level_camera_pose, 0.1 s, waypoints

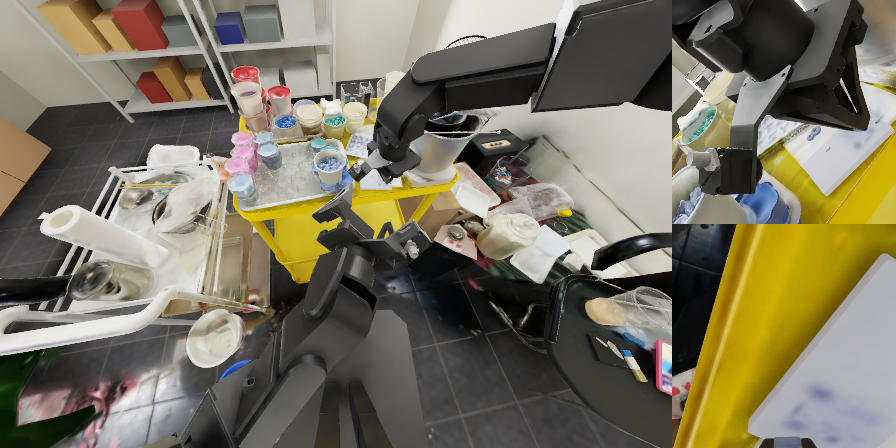R 128 370 332, 11 99 8, -52 -1 85, 8. L 54 277 179, 31 16 94, 71 62 -34, 99. Base. Camera 408, 0 88 48, 100 0 0
R532592333511599508448499585008 L514569295531516594571562466099 B500500500

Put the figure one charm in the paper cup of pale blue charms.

R531591333511599508448499585006 L513569295530517594572561466099 B499500500
